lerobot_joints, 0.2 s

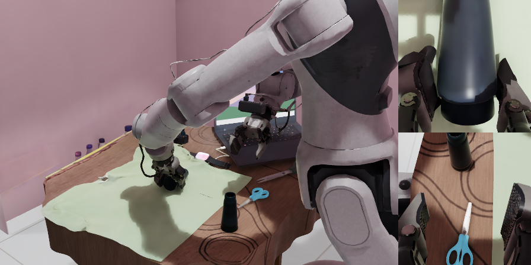R joints -79 -48 37 -116 -65 -28 30, 206 41 165, 5 82 -57, 100 -8 -4, 71. L joints 30 -76 0 -48 57 -40 -18, 427 48 21, 1 -43 -90, -100 -2 0, 50. Camera -241 1241 817, 40 -82 -42, -90 -44 0
{"right_j1.pos": -78.8, "right_j2.pos": -48.4, "right_j3.pos": 37.0, "right_j4.pos": -116.5, "right_j5.pos": -65.1, "right_j6.pos": -27.8, "right_j7.pos": 30.3, "right_grip.pos": 59, "left_j1.pos": 30.2, "left_j2.pos": -75.5, "left_j3.pos": 0.1, "left_j4.pos": -47.7, "left_j5.pos": 56.8, "left_j6.pos": -40.0, "left_j7.pos": -17.8, "left_grip.pos": 42}

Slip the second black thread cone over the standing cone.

{"right_j1.pos": -78.7, "right_j2.pos": -48.8, "right_j3.pos": 37.3, "right_j4.pos": -115.9, "right_j5.pos": -64.1, "right_j6.pos": -27.8, "right_j7.pos": 30.1, "right_grip.pos": 60, "left_j1.pos": 30.0, "left_j2.pos": -74.0, "left_j3.pos": -0.2, "left_j4.pos": -50.3, "left_j5.pos": 55.8, "left_j6.pos": -39.2, "left_j7.pos": -18.9, "left_grip.pos": 23}
